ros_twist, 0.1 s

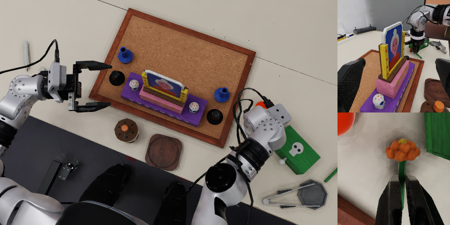R 344 -214 17, 3 -22 -97, -61 -78 16, 7. L 291 160 196, 42 -91 0, -91 -42 1, 80. Camera 147 -46 849, 21 8 -97, 37 -93 0

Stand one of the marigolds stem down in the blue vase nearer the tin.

right_twist: {linear: {x: 0.006, y: 0.002, z: 0.026}, angular: {x: 0.01, y: -0.03, z: 0.02}}
right_gripper: {position: 0.005}
left_twist: {linear: {x: 0.000, y: 0.000, z: 0.000}, angular: {x: 0.00, y: 0.00, z: 0.00}}
left_gripper: {position: 0.082}
